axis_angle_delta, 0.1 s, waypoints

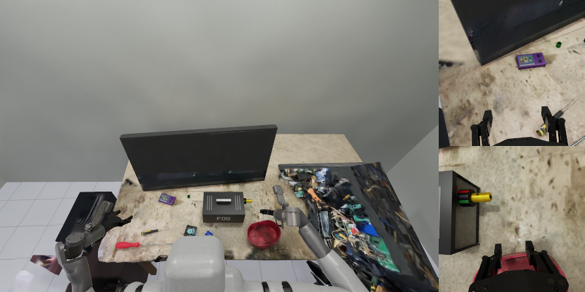R 404 -311 127, 49 23 -84, 7 -97 -22, 35. L 365 429 184, 75 -33 -57, -39 -92 2, 72. Camera -82 -40 1149, 70 -2 -72, -2 -100 1

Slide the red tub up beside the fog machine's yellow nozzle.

right position: -3.3 -2.9 -1.5; rotation: -0.49 0.55 -0.67 3.6; gripper: 3.4
